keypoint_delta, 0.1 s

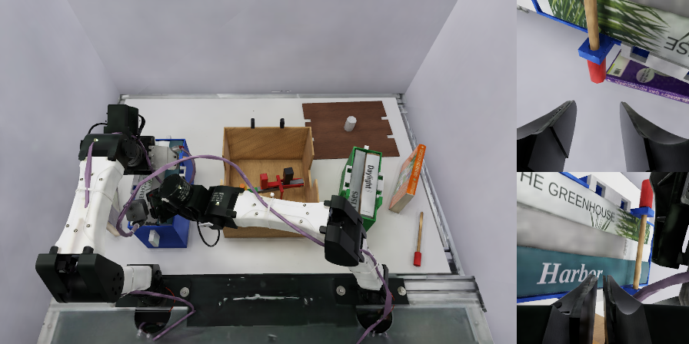R -240 723 380, -76 49 43, -13 -76 64, 5. L -358 707 467, -18 86 48, 1 49 -87, 45. Camera 944, 0 86 51, 100 0 0

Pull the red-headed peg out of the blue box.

R504527498500497505502504499 L500500500500498504500502496
